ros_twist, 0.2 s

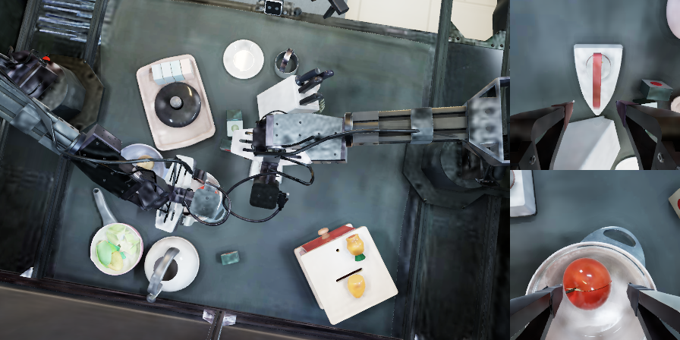R 179 -84 49, 5 41 -91, 99 -11 1, 60. L 55 54 99, -1 1 -100, 3 -100 -1, 46. Camera 165 37 785, -9 -2 -100, -17 99 0

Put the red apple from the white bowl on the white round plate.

right_twist: {linear: {x: 0.007, y: 0.009, z: -0.027}, angular: {x: 0.00, y: 0.00, z: 0.00}}
right_gripper: {position: 0.060}
left_twist: {linear: {x: 0.002, y: -0.006, z: -0.086}, angular: {x: -0.05, y: -0.02, z: 0.04}}
left_gripper: {position: 0.046}
